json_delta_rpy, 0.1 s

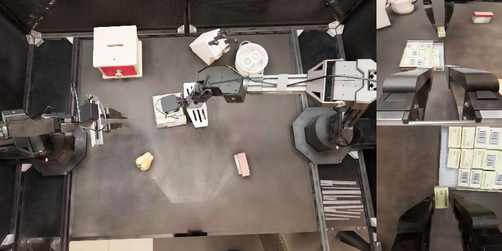R 71 9 65, -16 29 -94, 97 20 -10, 19. L 55 205 123, 10 -90 -43, -99 -11 1, 13. Camera -146 15 917, 22 -1 -98, -4 -100 0

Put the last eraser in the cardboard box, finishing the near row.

{"right": {"position": {"x": 1.0, "y": 2.9, "z": -1.6}, "rotation": {"roll": -0.1, "pitch": 0.2, "yaw": -0.3}, "grip": 0.09}, "left": {"grip": 0.24}}
